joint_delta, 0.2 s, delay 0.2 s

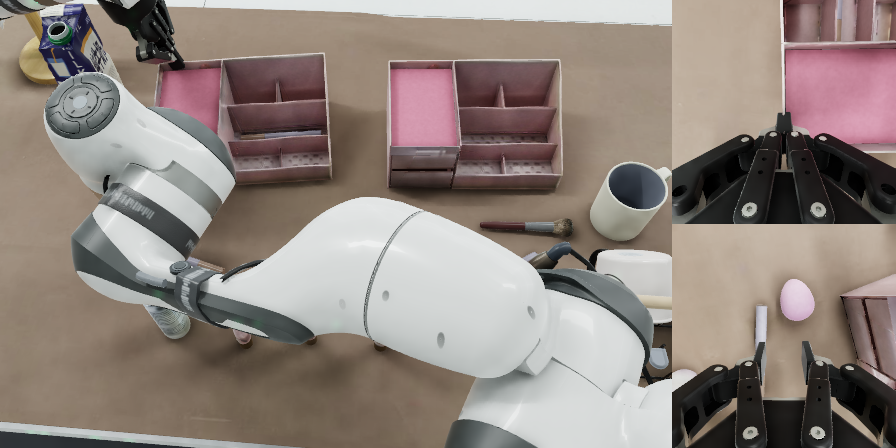R joints 58 56 5 -47 -13 115 -13, 433 318 88, 22 13 -97, 96 -21 19, 36. L joints 7 29 -14 -87 -9 117 85, 701 346 114, 3 -26 -97, -99 -12 0, 3. Camera -5 -3 863, 50 8 -86, 9 -99 -4

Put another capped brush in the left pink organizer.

R501540507530513515521499 L500500500500500500501497
